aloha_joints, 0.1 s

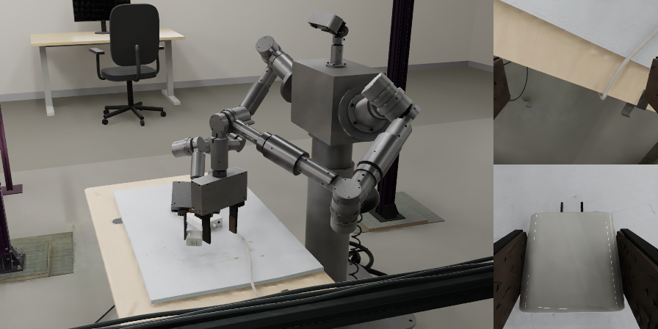R joints 141 -110 -104 -67 37 66 -34, 475 133 72, 25 63 -73, 96 -28 8, 47. L joints 39 62 -57 -101 -70 104 6, 457 335 173, 0 -1 -100, -93 -37 0, 78. Camera 850 1614 851, -32 -88 -34, -94 34 0
[0.681, 1.078, -0.990, -1.760, -1.216, 1.815, 0.110, 1.00, 2.462, -1.916, -1.811, -1.167, 0.652, 1.154, -0.590, 0.60]

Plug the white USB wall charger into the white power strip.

[0.681, 1.082, -0.987, -1.760, -1.215, 1.813, 0.113, 1.00, 2.448, -1.830, -1.846, -1.356, 0.637, 1.311, -0.630, 0.03]
